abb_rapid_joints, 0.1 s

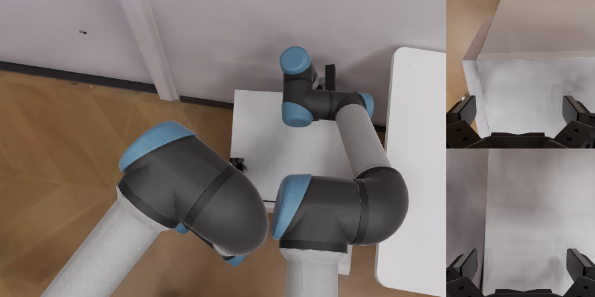R joints -176 2 41 -129 -114 89, 797 -151 -257, -2 -41 -91, -99 -10 6, 85. L joints -211 -12 107 -199 -104 -127, 507 40 -257, 10 -33 -94, 99 10 7, 85. Camera 320 69 989, 23 4 -97, 16 -99 0
T_ROB_R: MoveAbsJ [-175.5,1.6,40.8,-129.0,-114.0,88.8], vmax, fine, tool0;
T_ROB_R: g_MoveTo 84.8;
T_ROB_L: MoveAbsJ [-210.6,-12.2,106.8,-199.4,-103.7,-127.2], vmax, fine, tool0;
T_ROB_L: g_MoveTo 84.9;

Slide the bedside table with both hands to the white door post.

T_ROB_R: MoveAbsJ [-175.5,3.3,39.4,-129.3,-114.0,88.8], vmax, fine, tool0;
T_ROB_R: g_MoveTo 84.6;
T_ROB_L: MoveAbsJ [-210.3,-10.5,105.2,-199.5,-103.8,-127.0], vmax, fine, tool0;
